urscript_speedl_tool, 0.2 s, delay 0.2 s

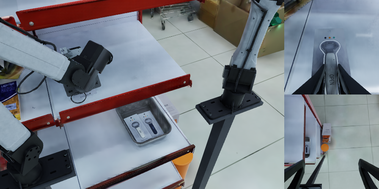R 332 267 860, -18 89 42, 92 0 40, 98. L -203 510 587, -31 62 72, 91 -4 42, 24. Camera 915, 0 70 72, 100 0 0

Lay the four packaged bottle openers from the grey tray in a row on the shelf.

speedl(in_tool([0.000, 0.000, 0.000, 0.00, 0.00, 0.00]), a=5) # right
rq_move(0) # right
speedl(in_tool([-0.030, 0.000, 0.033, -0.02, -0.07, -0.01]), a=5) # left
rq_move(233) # left
